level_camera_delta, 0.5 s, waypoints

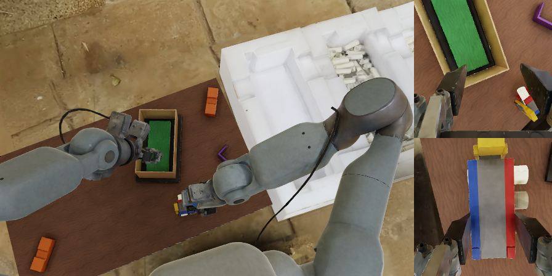R -28 1201 174, -30 95 -3, -19 -3 98, 44. L -153 1074 300, 28 93 25, 92 -19 -35, 57. Camera 1447, 0 95 30, 100 0 0

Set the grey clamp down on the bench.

R501525499498506495456 L497501500500500501501
